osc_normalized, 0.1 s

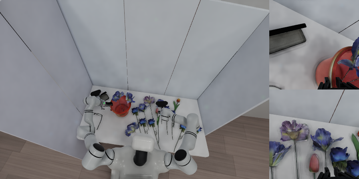R 466 -220 88, 47 -10 -88, 1 -99 12, 17. L 473 270 157, 35 -31 -89, 16 -91 38, 21. Camera -92 32 1361, 53 2 -85, 5 -100 1

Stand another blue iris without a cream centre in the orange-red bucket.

[0.004, 0.005, -0.004, 0.000, 0.000, 0.000, 0.46, 0.000, 0.000, 0.000, 0.000, 0.000, 0.000, 1.00]
